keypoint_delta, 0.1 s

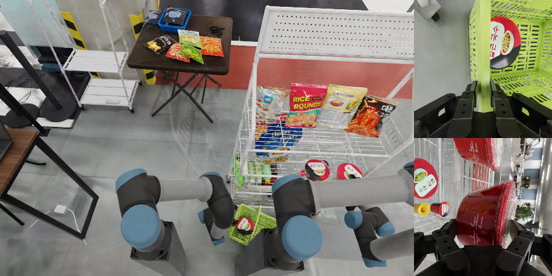R 785 1135 501, -5 34 94, -3 -94 34, 72. L 209 1661 409, 34 93 -17, 83 -38 -41, 17. Camera 1849, 2 83 56, 100 -2 0

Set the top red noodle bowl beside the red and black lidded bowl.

R498504507498463514501539487 L500500500486506507514494493
